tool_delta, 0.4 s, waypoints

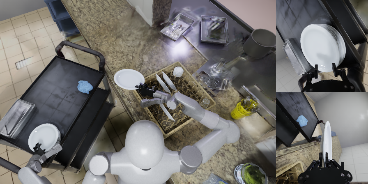R -5 941 535, -83 26 49, 1 -88 47, 7. L -625 1137 196, -31 76 57, 40 65 -65, 40. Camera 1308, 0 88 47, 100 0 0

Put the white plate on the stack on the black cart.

R542463537503518473493 L499500501500500500501
